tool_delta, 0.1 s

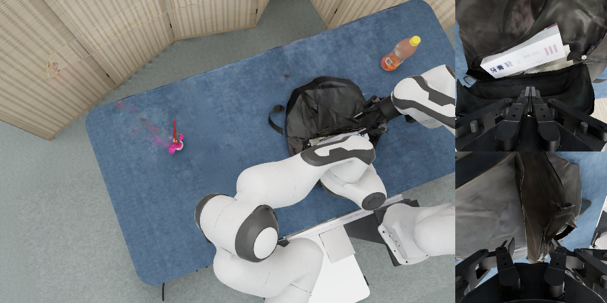R 471 1230 301, -51 82 -24, 5 -25 -97, 51. L 414 1236 233, 4 76 64, -100 0 7, 1. Camera 1383, 0 99 16, 100 0 0

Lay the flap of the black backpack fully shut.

R503522503503497499500 L500500500500500500499
